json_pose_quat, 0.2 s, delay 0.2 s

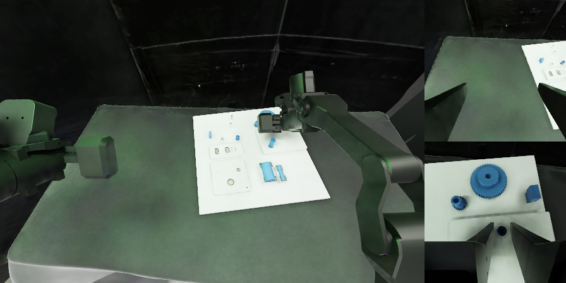R 589 -204 49, 51 4 -86, 7 -100 0, 20. L 350 252 267, 75 1 -67, 2 -100 1, 86. Camera 175 -7 540, 57 6 -82, 5 -100 -4
{"right": {"position": [0.589, -0.204, 0.049], "rotation": [0.011, -0.963, -0.035, -0.267], "gripper": 0.020}, "left": {"position": [0.350, 0.252, 0.267], "rotation": [0.001, -0.913, -0.008, -0.408], "gripper": 0.086}}

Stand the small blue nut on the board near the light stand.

{"right": {"position": [0.589, -0.204, 0.039], "rotation": [0.011, -0.963, -0.035, -0.266], "gripper": 0.000}, "left": {"rotation": [0.000, -0.913, -0.008, -0.409]}}
